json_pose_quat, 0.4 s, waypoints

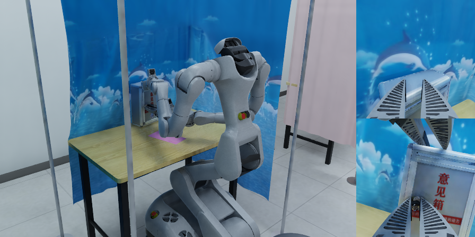R 673 -3 139, 98 18 0, 18 -97 18, 20. L 710 -22 293, 91 -39 -16, -39 -92 0, 40. Camera -1007 1163 801, 72 -61 -34, -65 -76 0
{"right": {"position": [0.673, -0.003, 0.139], "rotation": [0.002, 0.695, 0.129, 0.708], "gripper": 0.020}, "left": {"position": [0.710, -0.022, 0.293], "rotation": [0.131, 0.745, -0.152, 0.636], "gripper": 0.040}}

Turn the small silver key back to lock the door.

{"right": {"position": [0.670, -0.004, 0.139], "rotation": [0.013, 0.694, 0.140, 0.706], "gripper": 0.014}, "left": {"position": [0.706, -0.022, 0.269], "rotation": [0.126, 0.759, -0.158, 0.619]}}
